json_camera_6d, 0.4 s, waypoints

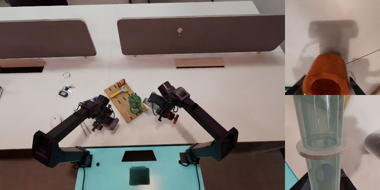R 105 87 886, -23 37 90, 46 -78 43, 35. L -225 158 956, 7 42 91, -50 80 -33, 58. Camera 968, -1 -48 -88
{"right": {"position": [0.105, 0.087, 0.886], "rotation": [-0.859, -0.512, -0.007, 0.459, -0.776, 0.433], "gripper": 0.035}, "left": {"position": [-0.225, 0.158, 0.956], "rotation": [0.864, 0.431, -0.262, -0.499, 0.799, -0.334], "gripper": 0.058}}

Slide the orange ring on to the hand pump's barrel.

{"right": {"position": [0.103, 0.093, 0.894], "rotation": [-0.910, -0.337, -0.242, 0.227, -0.893, 0.388], "gripper": 0.000}, "left": {"position": [-0.192, 0.149, 0.912], "rotation": [0.866, 0.331, -0.373, -0.427, 0.879, -0.211], "gripper": 0.017}}
